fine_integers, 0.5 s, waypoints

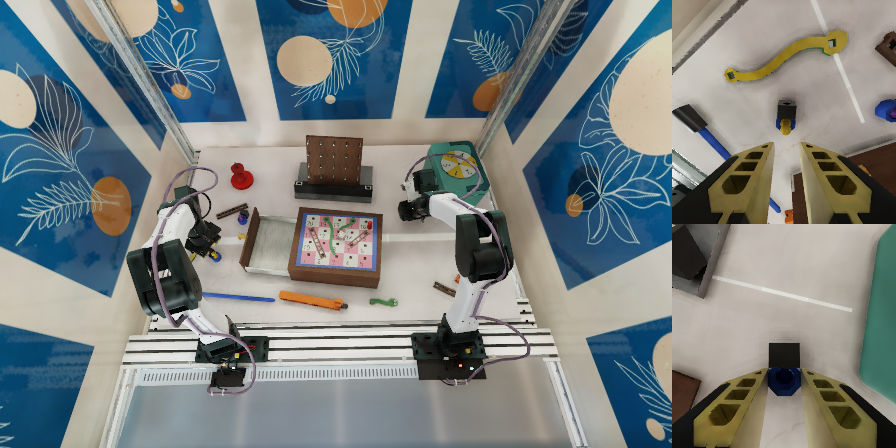R 432 -245 41, 43 9 -90, 23 -97 1, 28. L 292 401 76, 6 8 -99, 85 -53 0, 24. Camera -146 7 973, 50 0 -87, -2 -100 -1
43167,-24516,4073,-30002,-3502,-6946,2849,29158,40106,7596,-27081,-14922,-1419,2360

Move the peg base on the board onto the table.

43755,-24612,2407,-29730,-3817,-7490,0,29096,40173,7552,-27052,-14957,-1560,2421
